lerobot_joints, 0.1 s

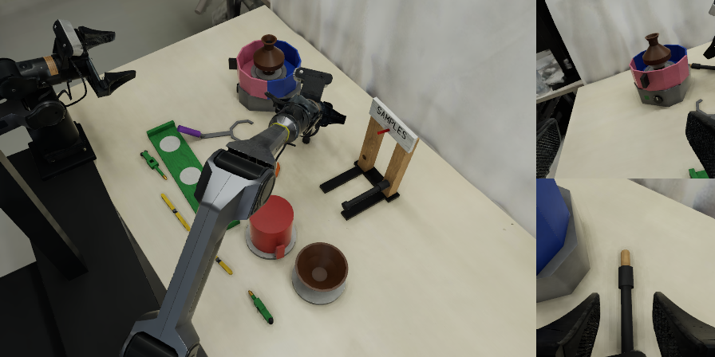R joints 34 145 -115 20 20 -23, 538 69 69, 54 48 -69, 65 -76 -2, 41. L joints 2 -2 1 5 17 13, 180 310 214, 97 6 -22, 0 -96 -28, 100. Camera 48 -518 870, 30 48 -82, 85 -52 1
{"right_j1.pos": 34.2, "right_j2.pos": 144.9, "right_j3.pos": -115.1, "right_j4.pos": 20.2, "right_j5.pos": 19.7, "right_j6.pos": -23.2, "right_grip.pos": 41, "left_j1.pos": 1.9, "left_j2.pos": -1.5, "left_j3.pos": 1.3, "left_j4.pos": 4.6, "left_j5.pos": 16.5, "left_j6.pos": 12.6, "left_grip.pos": 100}

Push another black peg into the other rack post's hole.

{"right_j1.pos": 34.4, "right_j2.pos": 145.8, "right_j3.pos": -116.9, "right_j4.pos": 20.3, "right_j5.pos": 19.9, "right_j6.pos": -25.0, "right_grip.pos": 42, "left_j1.pos": 1.9, "left_j2.pos": -1.5, "left_j3.pos": 1.3, "left_j4.pos": 4.6, "left_j5.pos": 16.5, "left_j6.pos": 12.6, "left_grip.pos": 100}
